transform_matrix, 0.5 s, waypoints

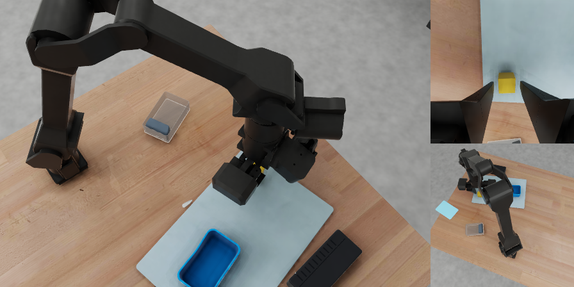R 229 260 37, 1 0 -100, 30 -95 0, 38. Camera 437 14 709, -38 29 -88, 61 80 0
matrix: 0.953 0.302 0.005 0.229 0.302 -0.953 0.001 0.260 0.005 0.001 -1.000 0.037; gripper: 0.038

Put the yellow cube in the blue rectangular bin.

matrix: 0.954 0.301 0.004 0.228 0.301 -0.954 0.000 0.260 0.004 0.001 -1.000 0.023; gripper: 0.047
